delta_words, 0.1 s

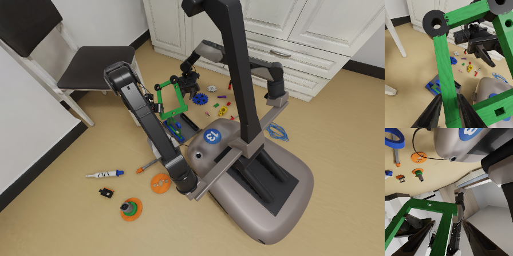R -31 661 608, -20 -2 -98, 90 -40 -18, 46. L -173 691 560, 38 74 56, 93 -29 -24, 24. Camera 1061, 0 85 53, 100 0 0

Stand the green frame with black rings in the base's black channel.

R left 1 up 3 near 9 tipaway 0 L right 8 down 6 near 1 tipaway 2 cw 2 tipleft 1 close 24
